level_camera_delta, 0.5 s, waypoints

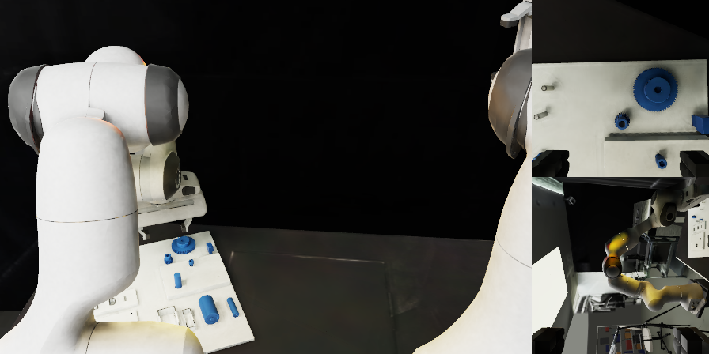R 370 265 776, -92 10 -37, 10 99 3, 78. L -240 773 960, -1 100 0, 95 1 32, 78. Camera 880, 0 54 84, 100 0 0

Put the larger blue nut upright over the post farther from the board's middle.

R500500500500500500500 L499503501500497499500
